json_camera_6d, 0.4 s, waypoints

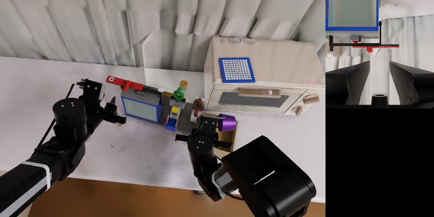R 133 55 801, 11 -61 78, -99 -15 2, 7. L -160 -29 705, 27 -55 79, -96 -26 14, 34. Camera 822, 0 -48 -87
{"right": {"position": [0.133, 0.055, 0.801], "rotation": [-0.105, 0.776, 0.622, -0.988, -0.151, 0.022], "gripper": 0.007}, "left": {"position": [-0.160, -0.029, 0.705], "rotation": [-0.130, 0.794, 0.594, -0.955, -0.261, 0.139], "gripper": 0.034}}

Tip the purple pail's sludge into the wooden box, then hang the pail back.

{"right": {"position": [0.134, 0.054, 0.798], "rotation": [-0.107, 0.769, 0.630, -0.988, -0.155, 0.021], "gripper": 0.000}, "left": {"position": [-0.160, -0.030, 0.705], "rotation": [-0.130, 0.794, 0.593, -0.956, -0.260, 0.138], "gripper": 0.034}}
